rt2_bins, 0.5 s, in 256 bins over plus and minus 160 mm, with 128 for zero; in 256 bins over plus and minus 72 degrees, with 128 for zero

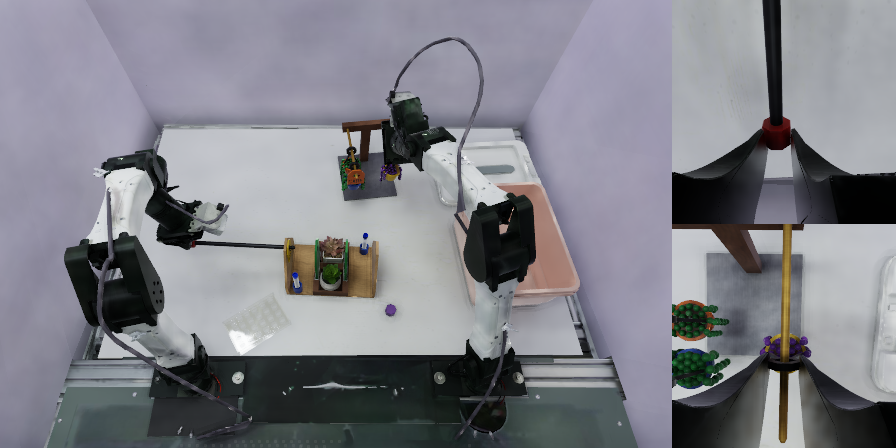R 509 -143 156, 71 8 -70, 12 -99 0, 26. L 280 340 125, -3 -34 -94, -100 6 1, 22. Camera -174 6 948, 52 0 -86, 0 -100 0

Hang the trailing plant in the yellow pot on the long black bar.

0 77 121 130 127 130 127 255 128 128 128 128 128 128 255
